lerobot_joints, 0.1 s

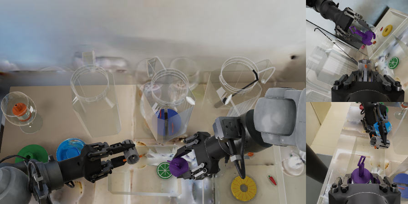R joints -97 -63 32 121 76 17 -29, 315 -99 124, -9 54 -84, 98 18 0, 45. L joints 70 -42 -10 -119 23 -23 28, 360 13 109, 35 -90 -26, -56 3 -83, 31. Camera 115 -36 962, 40 -1 -92, -2 -100 0
{"right_j1.pos": -97.4, "right_j2.pos": -63.4, "right_j3.pos": 32.2, "right_j4.pos": 121.5, "right_j5.pos": 75.9, "right_j6.pos": 17.2, "right_j7.pos": -29.4, "right_grip.pos": 51, "left_j1.pos": 69.6, "left_j2.pos": -41.7, "left_j3.pos": -9.7, "left_j4.pos": -119.0, "left_j5.pos": 22.8, "left_j6.pos": -22.7, "left_j7.pos": 28.0, "left_grip.pos": 35}

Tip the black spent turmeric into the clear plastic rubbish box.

{"right_j1.pos": -100.4, "right_j2.pos": -61.2, "right_j3.pos": 26.5, "right_j4.pos": 118.4, "right_j5.pos": 69.1, "right_j6.pos": 19.8, "right_j7.pos": -27.5, "right_grip.pos": 37, "left_j1.pos": 69.8, "left_j2.pos": -42.6, "left_j3.pos": -9.3, "left_j4.pos": -118.7, "left_j5.pos": 48.3, "left_j6.pos": -31.9, "left_j7.pos": 15.5, "left_grip.pos": 21}
